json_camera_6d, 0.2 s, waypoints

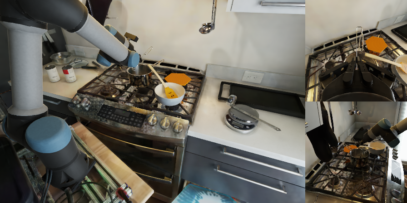R -89 -278 1068, 47 24 85, 71 47 -53, 4. Camera 635, -2 -80 -60
{"arm": {"position": [-0.089, -0.278, 1.068], "rotation": [0.527, -0.849, -0.048, 0.708, 0.469, -0.528], "gripper": 0.004}}

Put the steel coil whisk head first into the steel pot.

{"arm": {"position": [-0.080, -0.266, 1.095], "rotation": [0.501, -0.858, -0.114, 0.706, 0.482, -0.519], "gripper": 0.000}}
